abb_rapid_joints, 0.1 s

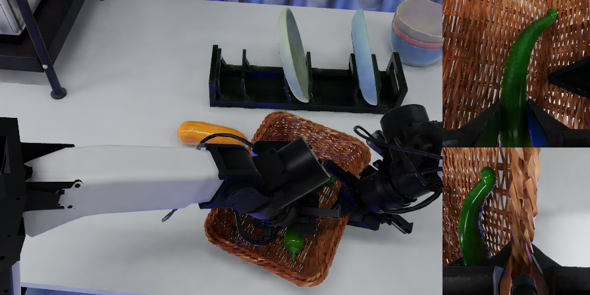R joints 11 81 54 -53 -27 33, 243 -171 76, 4 48 -88, -33 -82 -46, 9. L joints -64 108 81 -33 -6 -54, 228 -111 80, 30 -39 -87, -19 -92 34, 24. Camera -111 -32 711, 59 7 -80, 11 -99 -1
T_ROB_R: MoveAbsJ [11.4,80.5,53.9,-52.5,-27.1,33.4], vmax, fine, tool0;
T_ROB_R: g_MoveTo 8.8;
T_ROB_L: MoveAbsJ [-63.6,108.1,81.1,-32.7,-6.4,-53.9], vmax, fine, tool0;
T_ROB_L: g_MoveTo 23.5;

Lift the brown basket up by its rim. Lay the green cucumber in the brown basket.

T_ROB_R: MoveAbsJ [11.3,80.4,53.9,-52.6,-27.3,33.3], vmax, fine, tool0;
T_ROB_R: g_MoveTo 0.0;
T_ROB_L: MoveAbsJ [-63.6,108.3,81.4,-33.1,-6.6,-53.8], vmax, fine, tool0;
T_ROB_L: g_MoveTo 37.9;
